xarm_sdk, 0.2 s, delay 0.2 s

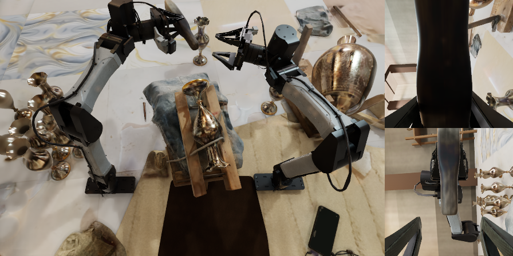R 331 -80 437, 29 95 6, -5 7 -100, 63. L 431 42 442, 39 -91 -11, -6 9 -99, 43. Camera -197 7 886, 47 0 -88, -2 -100 -1
right.set_servo_cartesian([331.2, -80.5, 437.0, -86.8, 4.2, -16.8])
right.set_gripper_position(548)
left.set_servo_cartesian([430.9, 42.1, 442.1, -96.1, -0.9, -156.7])
left.set_gripper_position(370)

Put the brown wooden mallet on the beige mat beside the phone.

right.set_servo_cartesian([332.5, -80.3, 435.4, -87.2, 4.5, -17.0])
right.set_gripper_position(557)
left.set_servo_cartesian([432.4, 41.6, 441.6, -96.1, -1.0, -156.5])
left.set_gripper_position(0)
